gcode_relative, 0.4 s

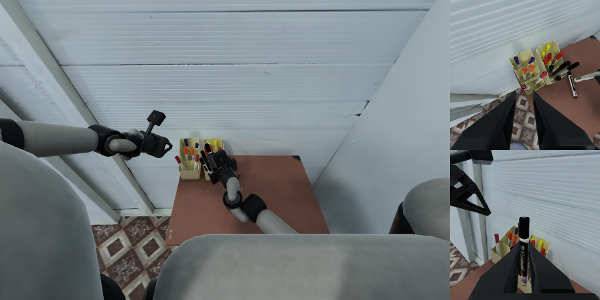R 484 110 211, 85 53 4, 52 -84 18, 14. L 518 278 227, 64 -31 -71, -43 -90 0, 29. Base. Camera 63 58 671, 70 0 -72, 0 -100 0

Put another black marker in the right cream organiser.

T1 G91 G1 X16.6 Y3.7 Z-13.0 A4.2 B-2.0 C-1.0 S0.0
T2 G91 G1 X0.0 Y0.0 Z0.0 A0.0 B0.0 C0.0 S29.8
